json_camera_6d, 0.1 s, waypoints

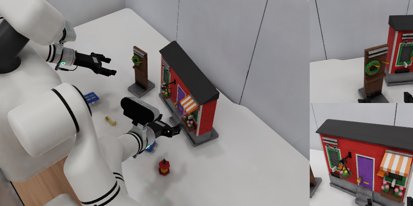R 41 58 1082, 49 -19 85, 83 41 -38, 62. L -156 -127 1255, 80 14 59, 35 69 -63, 62. Camera 989, 0 -68 -73
{"right": {"position": [0.041, 0.058, 1.082], "rotation": [0.280, -0.891, -0.356, 0.828, 0.412, -0.381], "gripper": 0.062}, "left": {"position": [-0.156, -0.127, 1.255], "rotation": [0.492, -0.714, -0.498, 0.355, 0.687, -0.634], "gripper": 0.062}}

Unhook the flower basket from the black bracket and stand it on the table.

{"right": {"position": [0.040, 0.055, 1.087], "rotation": [0.283, -0.892, -0.353, 0.826, 0.414, -0.382], "gripper": 0.044}, "left": {"position": [-0.156, -0.127, 1.254], "rotation": [0.493, -0.718, -0.492, 0.358, 0.683, -0.637], "gripper": 0.062}}
